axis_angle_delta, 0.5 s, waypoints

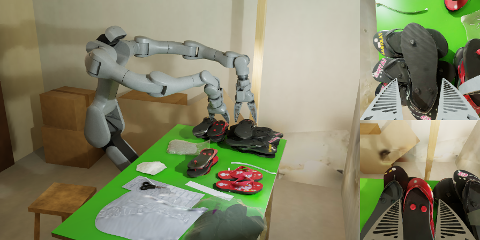R 501 302 123, 1 62 -79, 100 0 0, 87. L 656 272 151, 13 0 -99, -99 3 -13, 103. Camera 965 -1667 859, -32 88 -34, 94 34 0

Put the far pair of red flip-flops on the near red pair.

right position: -0.2 -0.1 -2.9; rotation: -0.01 0.68 0.74 0.6; gripper: 8.9
left rotation: 0.22 -0.95 0.23 0.1; gripper: 10.4
